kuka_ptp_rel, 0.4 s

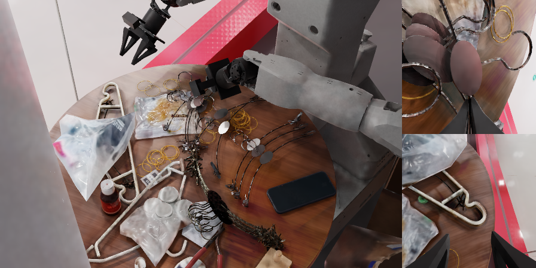R joints 34 -12 -14 127 -15 -39 4, 405 -343 105, 82 -1 -57, 0 -100 0, 43. L joints 24 30 -75 -113 108 28 -49, 281 -151 33, 2 -60 -80, -29 -77 57, 2. Camera 1175 678 1459, -43 -41 -81, -70 72 0

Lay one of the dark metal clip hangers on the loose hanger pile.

R: GRIP(44.3)
L: PTP_REL {A1 -0.02, A2 0.01, A3 -0.17, A4 -0.25, A5 -0.01, A6 -0.28, A7 -0.26}
L: GRIP(0.0)
